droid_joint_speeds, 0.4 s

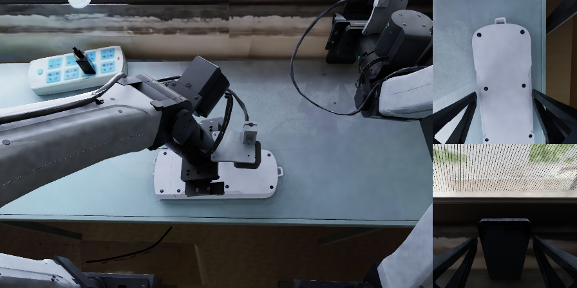R joints -7 119 55 54 -6 -1, 544 -278 120, 98 -2 -18, -2 -100 0, 93. L joints -34 95 55 -39 17 54, 233 11 49, -1 -35 -94, -100 0 1, 93. Camera 50 -12 557, 42 5 -91, 3 -100 -5

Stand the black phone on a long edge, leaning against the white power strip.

[0.00, 0.00, 0.00, 0.00, 0.00, 0.00, 0.28, 0.00, -0.01, -0.01, 0.01, 0.01, -0.01, 0.27]
